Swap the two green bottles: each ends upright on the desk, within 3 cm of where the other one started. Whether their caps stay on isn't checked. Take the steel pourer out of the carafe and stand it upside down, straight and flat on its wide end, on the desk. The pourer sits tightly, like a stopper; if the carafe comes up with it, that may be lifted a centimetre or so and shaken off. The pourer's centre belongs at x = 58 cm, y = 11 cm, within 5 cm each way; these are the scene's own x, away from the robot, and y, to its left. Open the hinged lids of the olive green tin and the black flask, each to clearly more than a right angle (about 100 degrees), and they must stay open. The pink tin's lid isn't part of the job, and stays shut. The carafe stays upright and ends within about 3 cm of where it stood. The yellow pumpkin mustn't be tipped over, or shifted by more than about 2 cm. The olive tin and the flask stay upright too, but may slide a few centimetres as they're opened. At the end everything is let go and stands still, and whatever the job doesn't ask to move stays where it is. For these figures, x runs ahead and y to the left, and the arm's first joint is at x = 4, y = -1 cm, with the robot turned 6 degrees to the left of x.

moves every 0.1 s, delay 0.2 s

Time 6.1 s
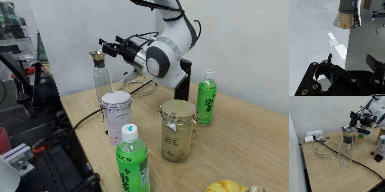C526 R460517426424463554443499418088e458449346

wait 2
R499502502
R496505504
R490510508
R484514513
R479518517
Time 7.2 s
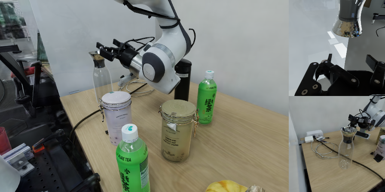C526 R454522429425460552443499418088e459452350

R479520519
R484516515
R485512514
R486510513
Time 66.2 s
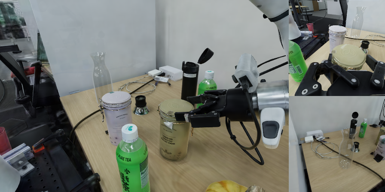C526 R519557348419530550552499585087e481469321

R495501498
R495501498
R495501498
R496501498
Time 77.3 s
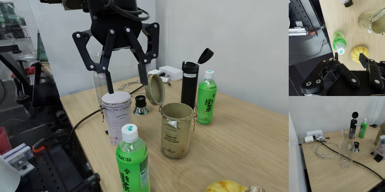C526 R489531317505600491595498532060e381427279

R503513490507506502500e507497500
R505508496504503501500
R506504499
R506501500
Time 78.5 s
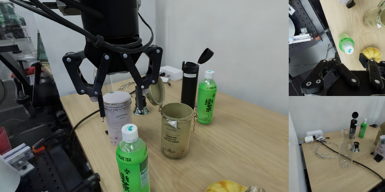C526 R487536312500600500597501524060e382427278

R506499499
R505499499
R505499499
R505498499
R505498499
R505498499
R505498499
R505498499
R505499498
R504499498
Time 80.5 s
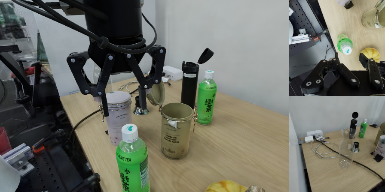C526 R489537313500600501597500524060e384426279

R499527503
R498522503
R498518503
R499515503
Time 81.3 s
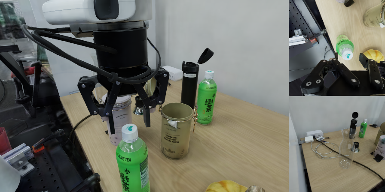C526 R490547313499600501597500522060e391423283

R497511502
R497509502
R497506502
R497504503499499499460
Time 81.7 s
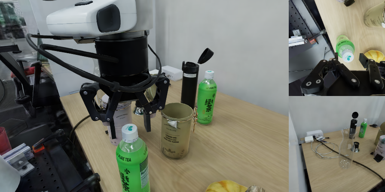C526 R490549313499600501597500522060e393422284

R498503503499499499460
R497502503499499499460
R497502503499499499460
R497502503499499499462
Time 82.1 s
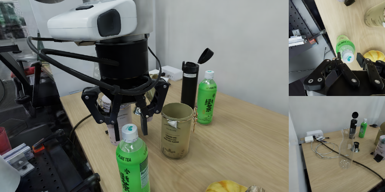C526 R490550313499600501597500522038e393422285

R497502503499499499470
R497502503499499500470
R497502503499499500470
R497502503
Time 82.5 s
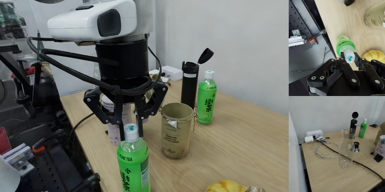C526 R490550313500600500597500523030e393422285

R497502502
R497502502
R497502502
R497502501
R497502501
R497502501
R497502501
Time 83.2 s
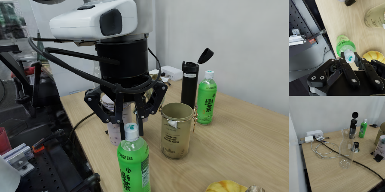C526 R490550313500600500597500524030e393422284

R497502501
R497502500
R497502500
R497502500
R497497500
R498491500
R505475499
R513459497
R528442494
R539431493
R546426493
R549427493e517492516
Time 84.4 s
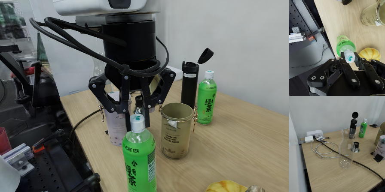C526 R497539312501600499597499523030e393422283

R553431496e528489524
R556436498500499503490
R562445505499498504490
R567451513499498504490
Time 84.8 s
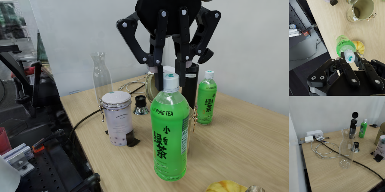C526 R511520309503600501598496522030e397421285

R571466525499498504490
R573479533498499505490
R568499543498499505490
R563513550498499505490
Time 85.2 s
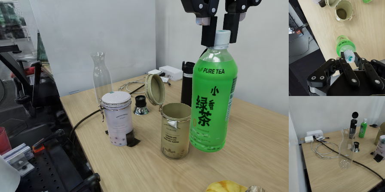C526 R530508315504600502597496522030e411419296

R552529554498498504490
R545539556498498503490
R536546556
R529550556
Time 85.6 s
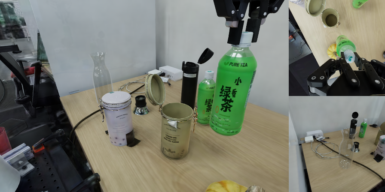C526 R544515330501600500597499522030e427421313

R524552556
R521553556
R519550549
R517547542
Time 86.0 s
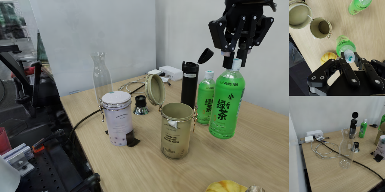C526 R549532346500600498597500524030e438426326

R513536529
R510527519
R508515512503502500490
R506507510504502500490
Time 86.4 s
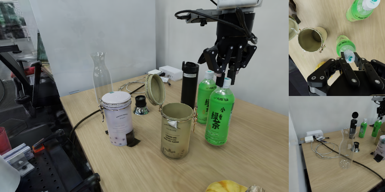C526 R552546354500600497597501525030e444431335

R505502509504501500490
R505501509504501500490
R504502509504501501490
R504504509504501501490
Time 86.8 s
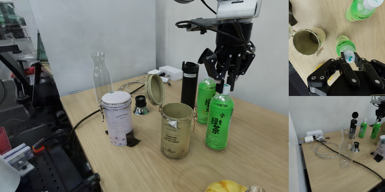C526 R552549355500600497597500524030e445433337

R504503508504500501490
R504501508504500500490
R504501508504500500490
R504501508504500501490
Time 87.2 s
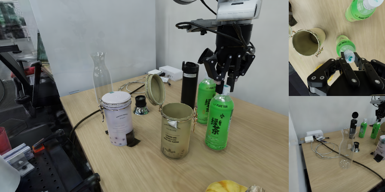C526 R553550355500600497597500523030e446434337

R503501508504500501490
R503501508503500501490
R503501508503500501490
R503501508503500501490
R503501508503500501530
R503501508503500501530
R503501507503500501530
R502501505503500501529
R501500502502499501520
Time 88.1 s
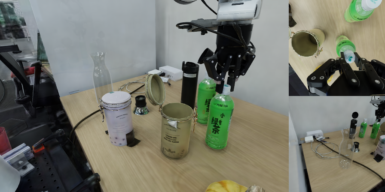C526 R553550356500600499597500523040e446434337

R500498501501499500511
R500497501
R500497501
R500497501
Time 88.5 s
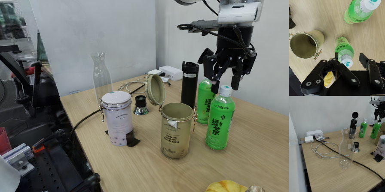C526 R553551357500600499597500523060e447434337

R500497500
R500497500
R500497500
R499497500
R499498500
R499493500
R498489500
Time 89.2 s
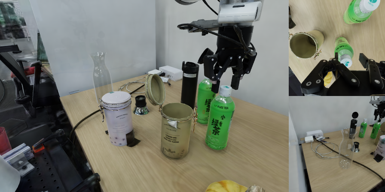C526 R554550357500600500597500524060e447434337

R498474504
R497460507
R495457529
R493460549
R492471563498501502500
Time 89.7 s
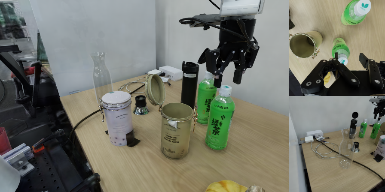C526 R556544360502600502597498525060e446434337

R493482567497502502500
R495491556496502502500
R499497543495503502500
R502503524495503502500
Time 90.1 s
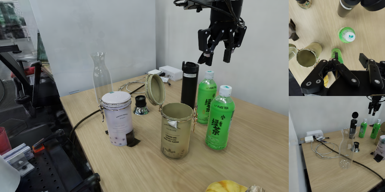C526 R553535381501600505597498526060e445434339

R502506512495503502500
R501505503496503501500
R499503499496503501500
R498500499497503501500e499504507
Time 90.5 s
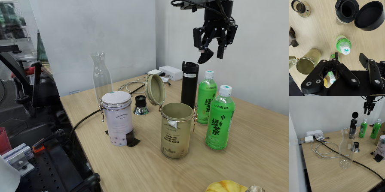C526 R554536387501600503597498526060e446437343

R498499499497503501500
R498499499497503501500
R497499499497503502500
R496499499497503502500
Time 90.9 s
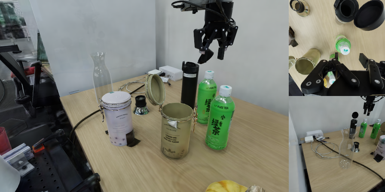C526 R555537387501600502597498526060e446437344

R496499499498503502500
R496499499498503501500
R496499500498503501500
R496499500498503501500
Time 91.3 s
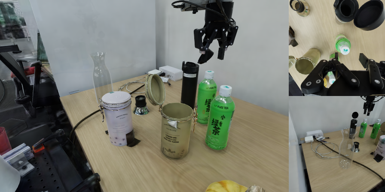C526 R555537387501600502597499526060e446438344

R496499500498503501500
R496499499498503501500
R496500499498503501500
R496500499498502502500
R496500499498502502500
R497500499498502502500
R498500499
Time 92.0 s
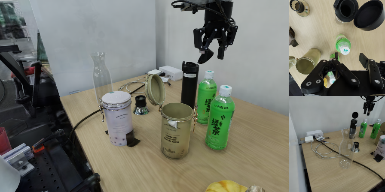C526 R554537387501600501597499525060e446438344

R498500500
R498500500
R498500500
hold
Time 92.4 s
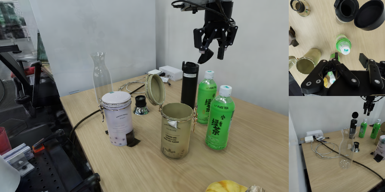C526 R554537387500600501597500525060e446438345

hold
hold
hold
hold
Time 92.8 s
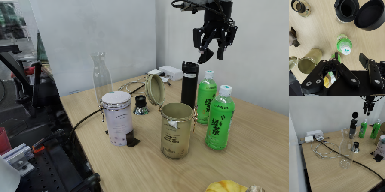C526 R554537387499600500597501524060e446438345

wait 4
R499504500
R500507501
R500516501
R500523501
R501521501
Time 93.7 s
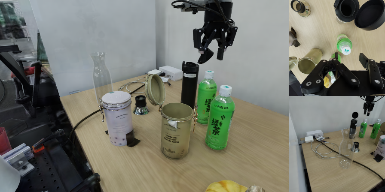C526 R554538387499600500597501523060e447439346

R502522501
R503520502501499497500
R503518502502499497500
R502515502502499497500
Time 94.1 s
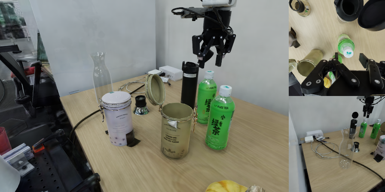C526 R553543387497600498597503522060e448441347

R500514501502498498500
R500513501502498498500
R500513502502498498500
R501512502502498498500
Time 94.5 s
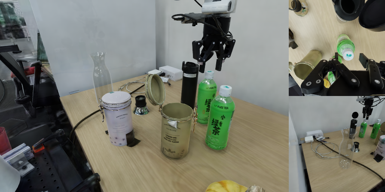C526 R554547387498600498598503522060e449442349

R501511501502498498500
R501510501502498498500
R501508501502498498500
R501506501502498498500
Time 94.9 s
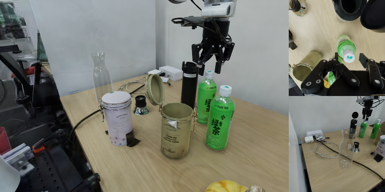C526 R554549387498600498598503522060e449443349

R501505501502498498460
R501504501503498498460
R501504501503498498460
R501504501502498498460
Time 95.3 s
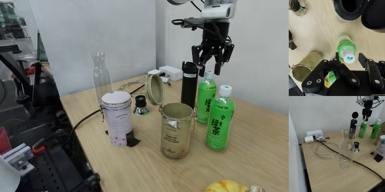C526 R554550387498600498598503521047e449443349

R501504501502497498462
R501504501502497498470
R501504501502497498470
R501504501502497498470
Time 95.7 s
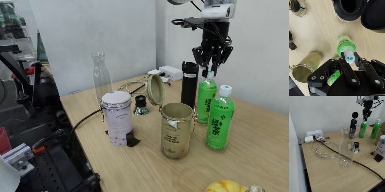C526 R554550387498600498598503521030e449443349

R501504501502497498490
R500504500502498498490
R499504499
R498504498
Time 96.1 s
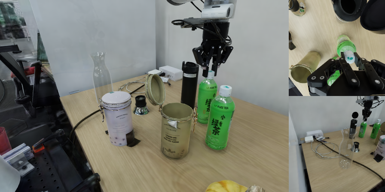C526 R554550388499600499597501523030e449443349

R498504498
R498504498
R498504498
R498504498
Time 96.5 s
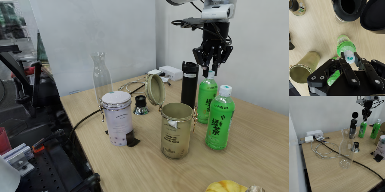C526 R554550388500600500597501523030e449442349

R498504498
R498504498
R498504498
R498504498
R498498498
R498493498
R496476497
R495459496
R492437493
R488421488
R485411485
R484408484
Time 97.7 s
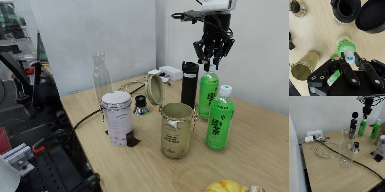C526 R555539388501600502597499524030e447439345

R483410484498502502490
R483413484497502501490
R480417480496503501490
R478419477496503501490
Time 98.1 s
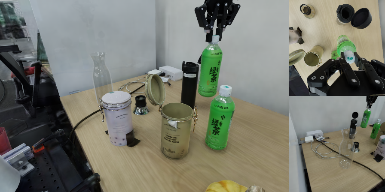C526 R552514385501600504597498526030e441432338

R472424470496503501490
R468427464496503501490
R460436455497503501490
R453443450497503502490
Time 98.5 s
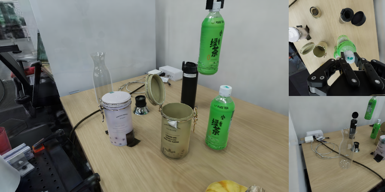C526 R547492379501600503596498526030e435426331

R445456443498503502490
R439467439498503502490
R434480436499503502490
R431489436500503502490
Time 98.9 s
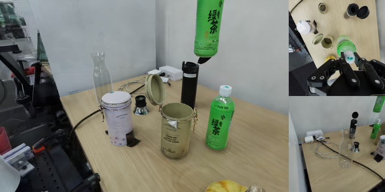C526 R537477366502600501597498526030e426421318

R429499436500503502490
R429505437
R430514438
R433521438
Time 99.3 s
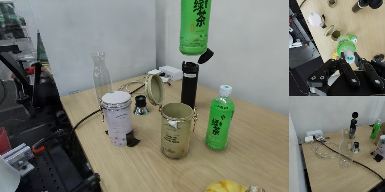C526 R522474348500600500597500525030e413419300

R437533441
R441542444
R449554452
R457562459500502498490
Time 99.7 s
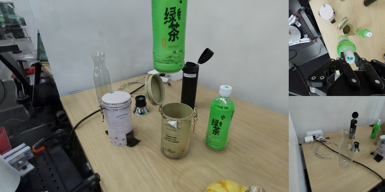C526 R506481331498600500597502525030e399422283

R467570468500502497490e455521478
R474575475500502497490e463516488
R480578479
R484579482
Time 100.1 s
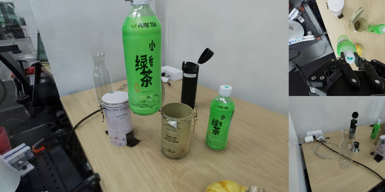C526 R496499321498600501597501524030e387427275

R487579484
R489579484e499496510
R490574485e506491515
R492571484
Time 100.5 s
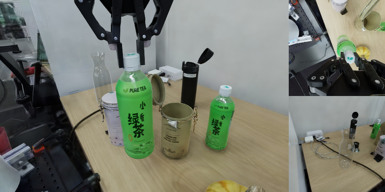C526 R491523318500600501597500524030e383428275

R496561485
R498553487
R501536489
R503523490
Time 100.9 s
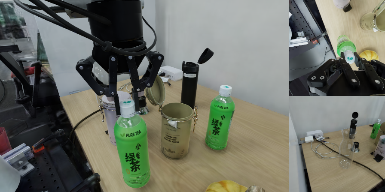C526 R489542316501600502597499524030e386425279

R504514490
R504510491
R503509491
R502509492
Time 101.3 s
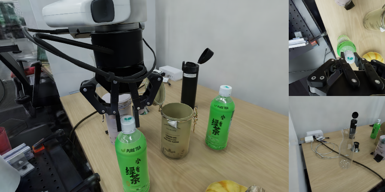C526 R489547315500600501597500523030e390423282

R502507492
R502506492
R502504492
R502504492
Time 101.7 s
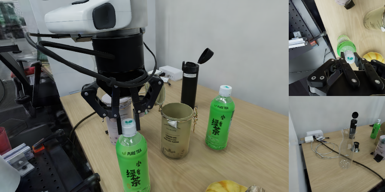C526 R489548315500600501597500523030e391423282

R502503492
R502503492
R502503493
R502503493
R502503493
R502503493
R502503493
R502503494
R501502496
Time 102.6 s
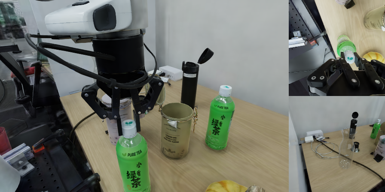C526 R489549314500600501597500523030e391423283

R501501498
hold
hold
hold
